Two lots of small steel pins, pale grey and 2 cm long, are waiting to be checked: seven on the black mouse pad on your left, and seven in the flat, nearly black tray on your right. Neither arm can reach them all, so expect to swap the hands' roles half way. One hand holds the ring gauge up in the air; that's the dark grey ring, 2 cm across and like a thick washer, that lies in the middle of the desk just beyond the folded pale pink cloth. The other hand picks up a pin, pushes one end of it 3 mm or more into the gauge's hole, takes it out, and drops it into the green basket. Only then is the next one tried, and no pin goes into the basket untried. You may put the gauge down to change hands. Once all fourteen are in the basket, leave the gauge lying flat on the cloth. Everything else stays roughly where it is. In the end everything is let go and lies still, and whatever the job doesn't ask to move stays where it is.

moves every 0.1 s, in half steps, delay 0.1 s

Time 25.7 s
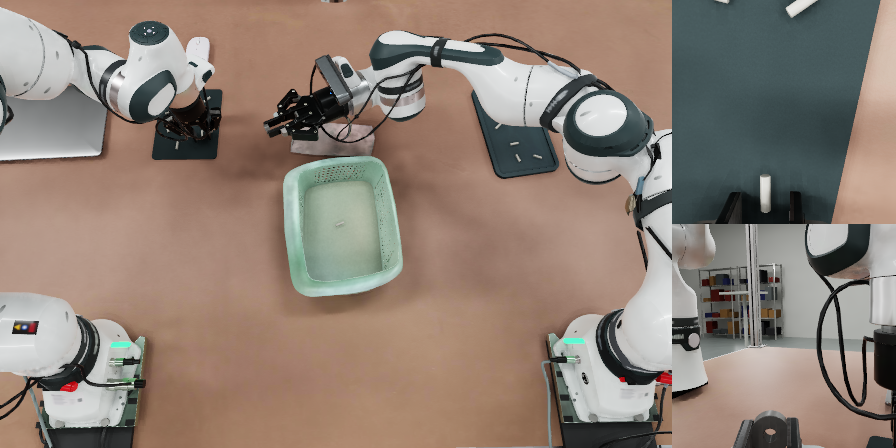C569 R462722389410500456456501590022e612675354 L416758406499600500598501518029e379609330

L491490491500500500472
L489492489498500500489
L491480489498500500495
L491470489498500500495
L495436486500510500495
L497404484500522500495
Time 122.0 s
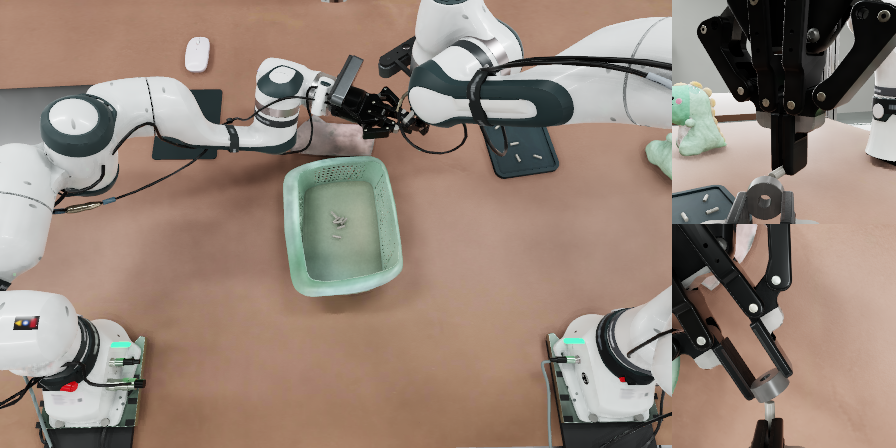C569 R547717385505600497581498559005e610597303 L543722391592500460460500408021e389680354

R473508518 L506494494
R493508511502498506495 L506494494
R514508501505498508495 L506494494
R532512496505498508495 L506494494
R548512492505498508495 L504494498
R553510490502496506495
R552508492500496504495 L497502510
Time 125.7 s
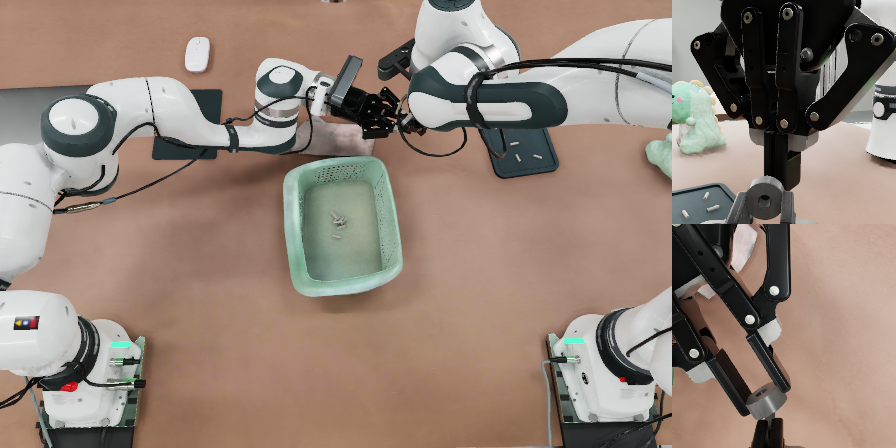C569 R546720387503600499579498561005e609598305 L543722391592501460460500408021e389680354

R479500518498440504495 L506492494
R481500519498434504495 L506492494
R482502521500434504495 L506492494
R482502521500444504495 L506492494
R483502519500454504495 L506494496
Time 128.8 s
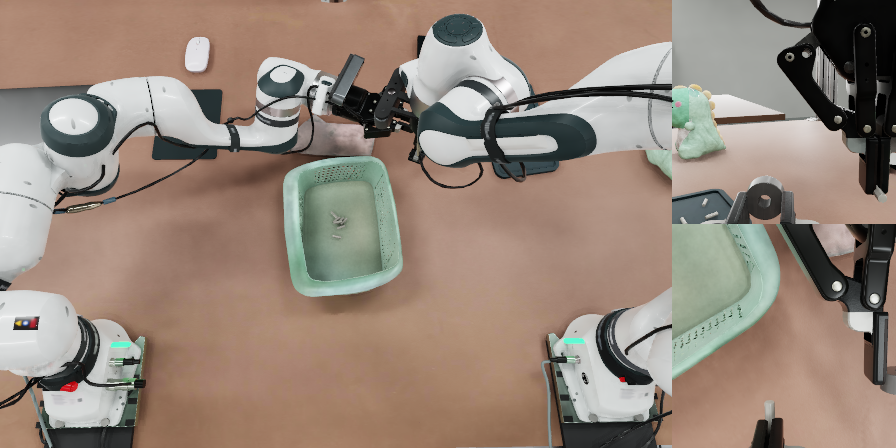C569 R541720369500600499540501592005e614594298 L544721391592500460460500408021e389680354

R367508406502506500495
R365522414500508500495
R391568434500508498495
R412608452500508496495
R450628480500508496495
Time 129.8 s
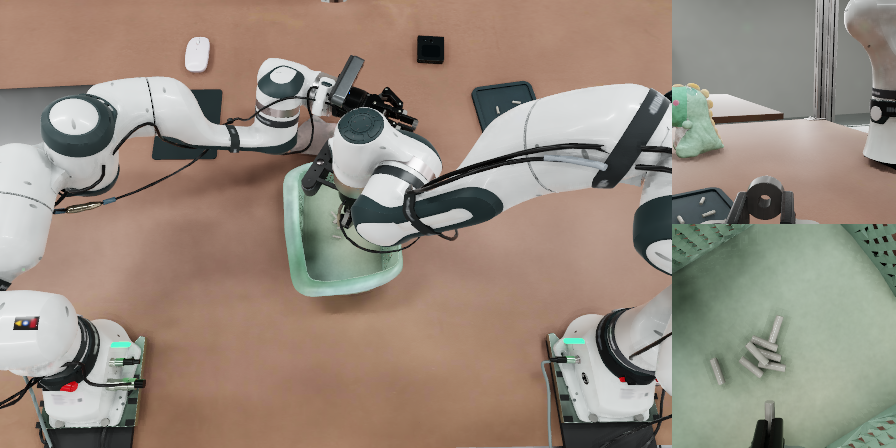C569 R511743346500600498548501588005e594605302 L544721390591500460460500409021e389680354

R507440512504502500525
R513408509504504500513
R549376516502510498500
R584354526502514498500
R636382544500522498500
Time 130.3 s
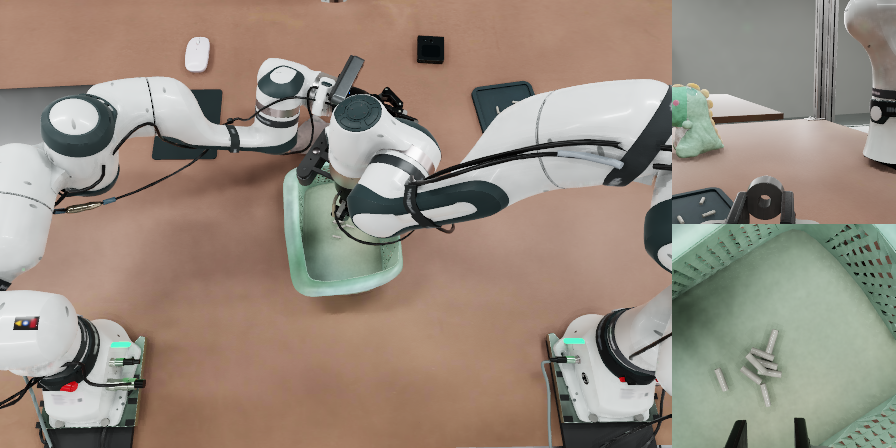C569 R509733349500600500550500587030e597602301 L544721390591500460460500409021e389680354

R679420555500528498500
R705464559498534500500
R713492556496536500500
R705506559496538502500
R691508564498538504500
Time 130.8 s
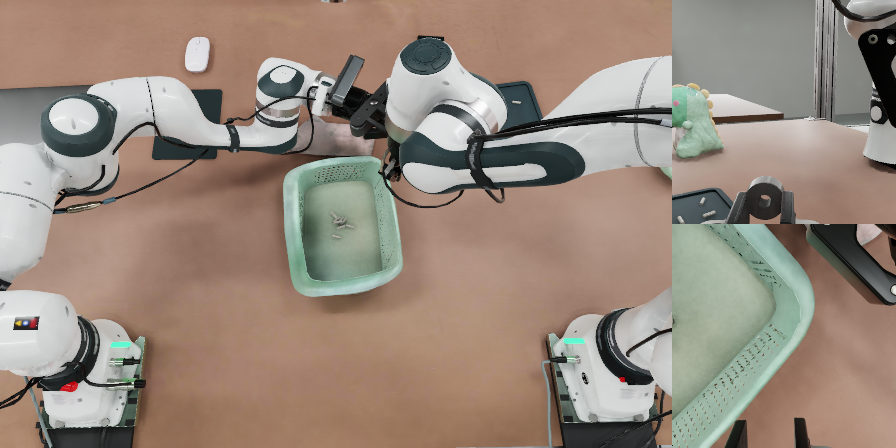C569 R537720364502600501566498575030e613594296 L544721390591500460460500409021e389680354

R678512573498540506500
R670514579498540506500
R661520590498540506500
R652524597498542506500
R642530604498542506500
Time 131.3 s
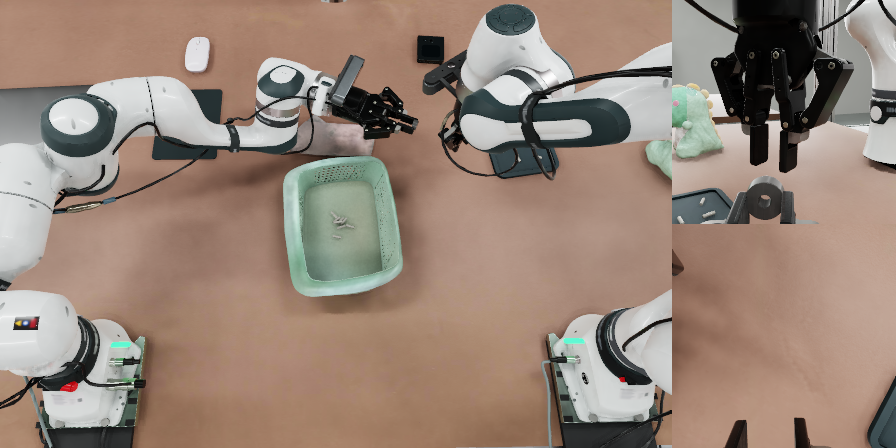C569 R570723382503600501584497554030e621592298 L544721390591500460460500409021e389680354

R633540612498542506500
R626548623498540506500
R622556631496538506500
R606578630496536504500
R592596629498534504500
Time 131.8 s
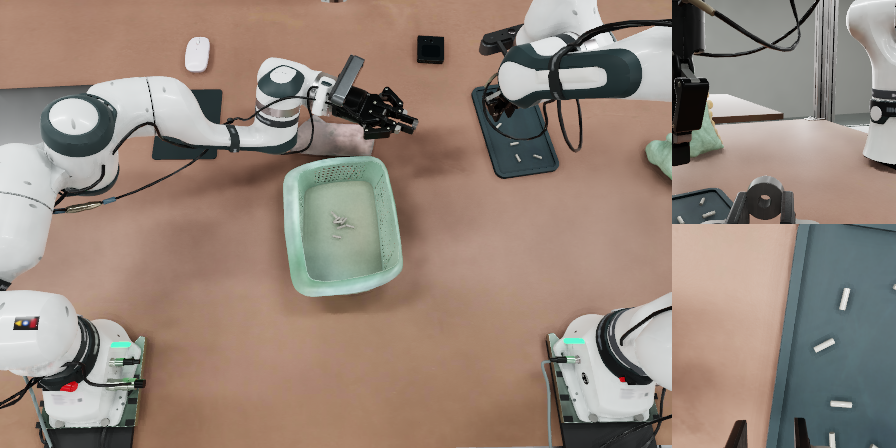C569 R596728404502600501596498529030e622596309 L544721390591500460460500409021e389680354

R554614602498530504500
R522622577498526504500
R502606548498520504500
R492584531500518504500
R491554519500514504500
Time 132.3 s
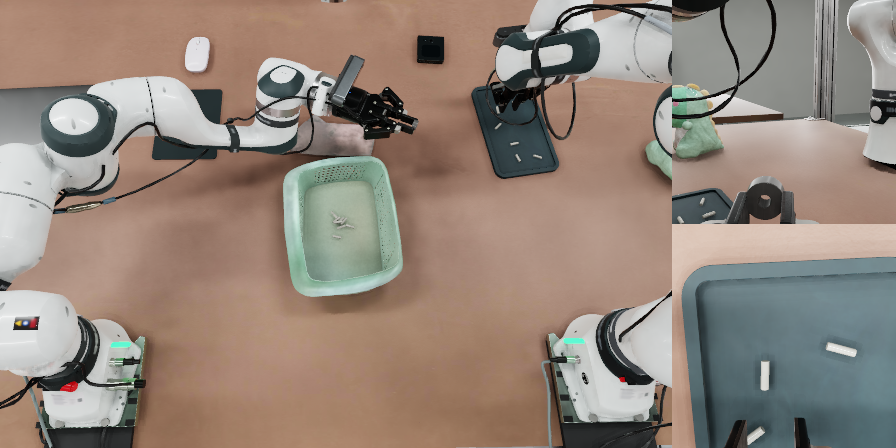C569 R605747419502600499599498512030e617608326 L544721390591500460460500409021e389680354

R495532510500510504500
R496518506500506506500
R498514504500504506500
R500514502502504506500
R502516500502504506500
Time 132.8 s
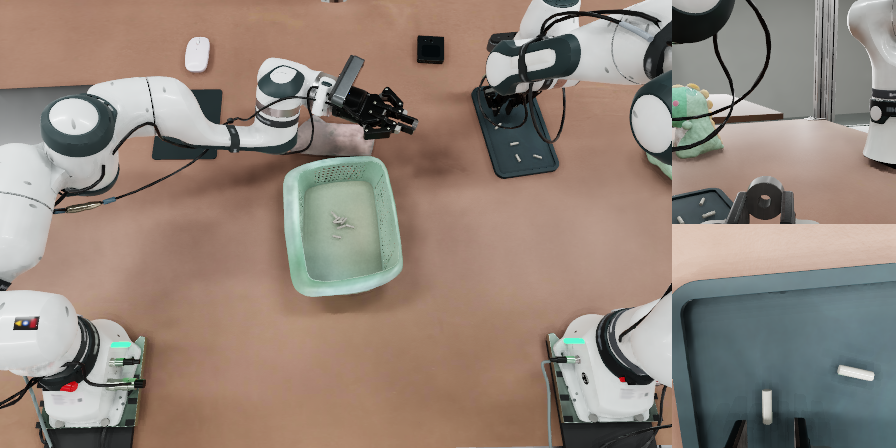C569 R604754421502600499600498509030e615613331 L544721390591500460460500409021e389680354

R502518500500504506500
R502518498500504506500
R502514498500504506500
R502510500500502506500
R504506500
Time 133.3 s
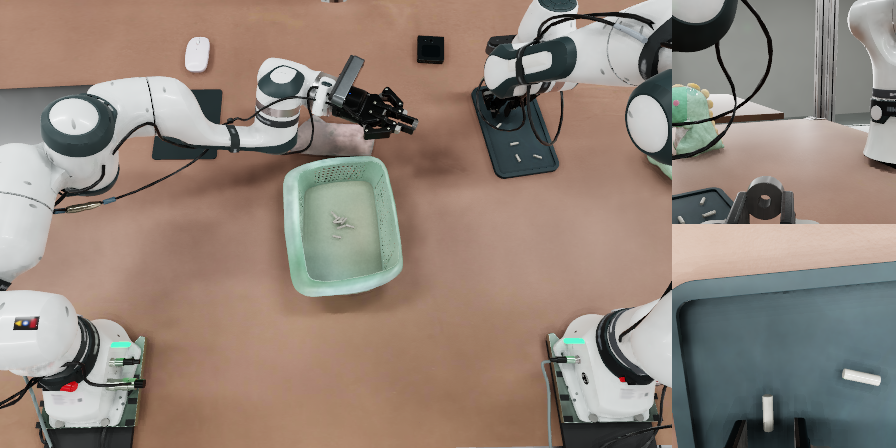C569 R604756421502600499600498508030e614614332 L544721390592500460460500408021e389680354

R504504500
R504502500
R504504500
R504502500
R504502500
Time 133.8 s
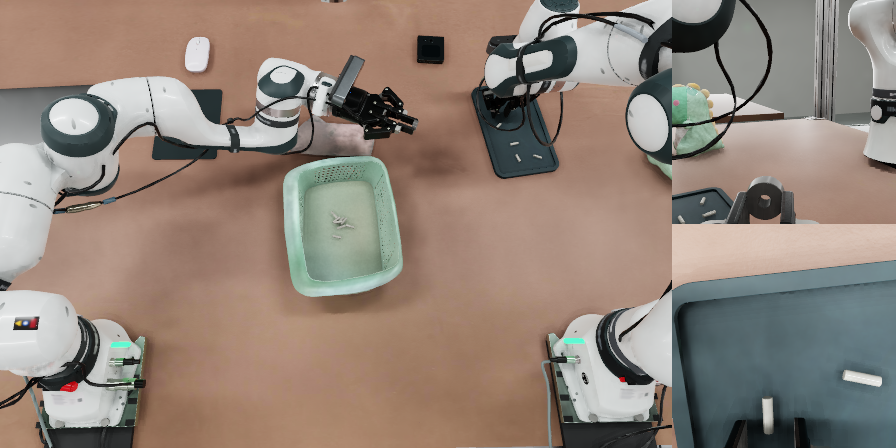C569 R604756421501600499600499507030e615614332 L544721390592500460460500408021e389680354

hold
R500502496
R500496496
R500490496
R500490496500500500470
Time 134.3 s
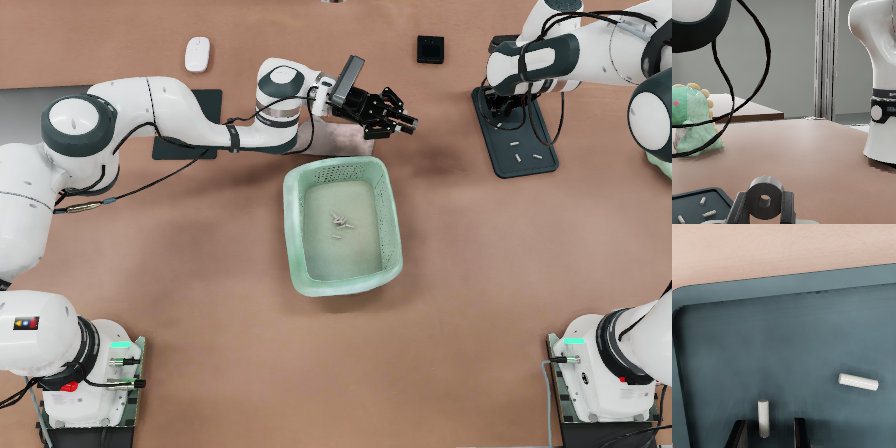C569 R605756422500600500600500507030e615614332 L544721390592500460460500408021e389680354

R500490496500500500470
R500490496500500500471
R500492494500500500488
R500480494500500500495
R500468494500500500495
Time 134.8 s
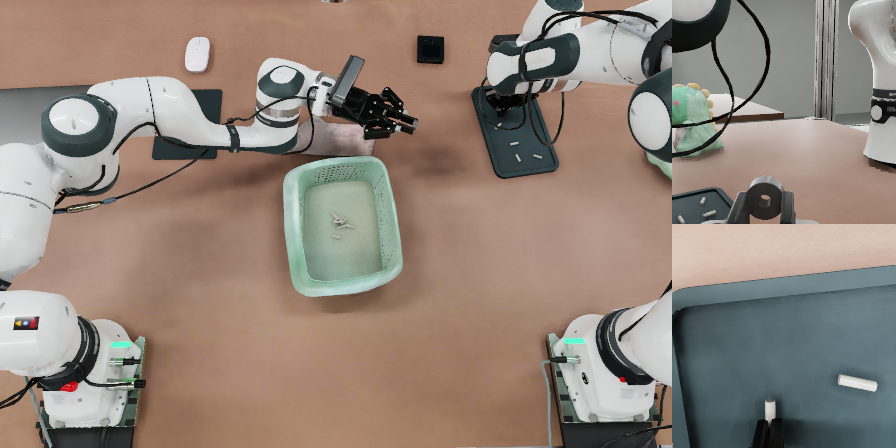C569 R605756422500600500600500507005e615614332 L544721390592500460460500408021e389680354

R495432490500494498495
R493398486498488498495
R467366456498478498495
R446346428498470496495
R418362390498462494495
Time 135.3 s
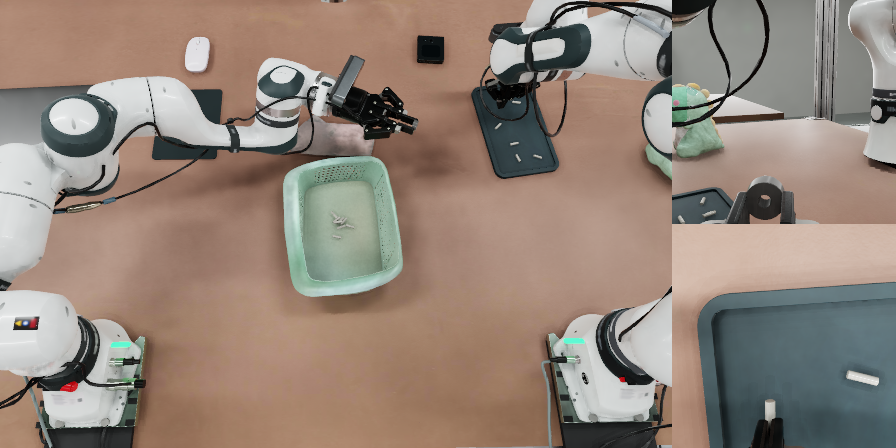C569 R601745422498600500599502513005e617609327 L544721390592500460460500408021e389680354

R397386359497456492495
R388410342497454492495
R386428338497452492495
R390432344499456490495
R394432349499458490495
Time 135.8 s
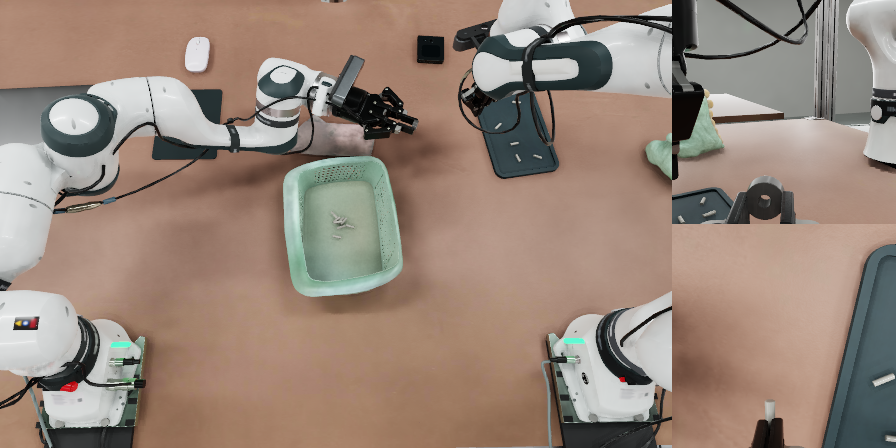C569 R577727401497600499592503539005e618597310 L544721390592500460460500408021e389680354

R393440384501466490495
R389448416501470492495
R409466465503482492495
R428480501501490490495
R456490523501498490495
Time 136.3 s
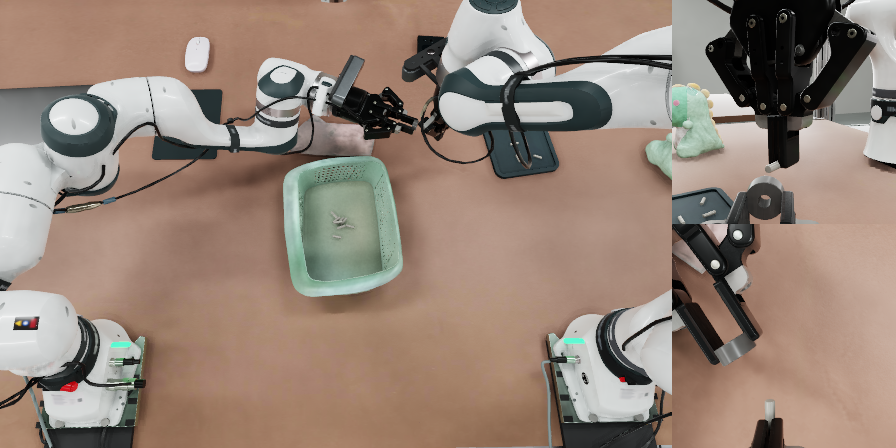C569 R553718382497600498581504559005e618594301 L544721390592500460460500408021e389680354

R470500532501502488495
R478506530501504488495
R480506524501504488495
R481504519503504490495
R476500522503502490495 L502496498
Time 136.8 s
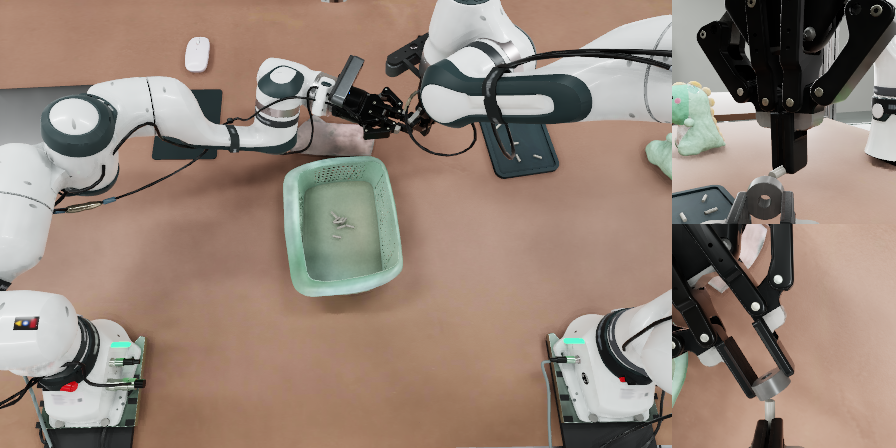C569 R547717385498600497580503560005e614596304 L543722391592501460460500408021e389680354

R477498518505502492495 L504494496
R479498518505502492495 L504494494
R479498516506502494495 L505494492
R481498513506502494495 L505494490
R481498513506502494495 L507494489
